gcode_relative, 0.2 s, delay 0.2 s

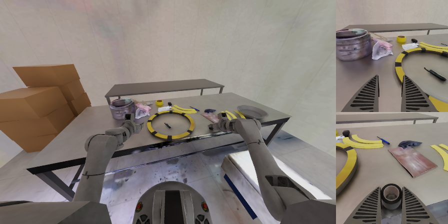R 561 -366 38, 78 0 -63, 0 -100 0, 51. L 477 248 129, 89 0 -46, 0 -100 0, 59. Base. Camera -120 23 580, 87 0 -50, 0 -100 -1

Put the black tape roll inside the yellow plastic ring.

T1 G91 G1 X13.0 Y46.4 Z5.6 A0.1 B-0.2 C2.1 S37.6
T2 G91 G1 X0.0 Y0.0 Z0.0 A0.0 B0.0 C0.0 S60.4
